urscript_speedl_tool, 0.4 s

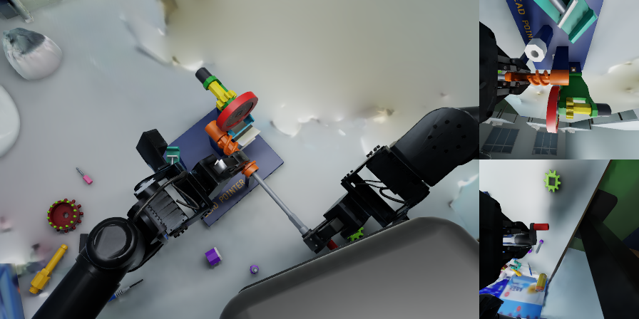R 145 761 42, -48 78 -41, -58 -63 -51, 23. L -1 759 189, 59 63 50, 48 -78 41, 19. Camera 907, 0 97 25, 100 0 0

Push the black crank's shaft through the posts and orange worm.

speedl(in_tool([-0.017, 0.000, 0.000, 0.00, 0.00, 0.00]), a=5) # right
rq_move(255) # right
speedl(in_tool([0.000, 0.000, 0.000, 0.00, 0.00, 0.00]), a=5) # left
rq_move(255) # left
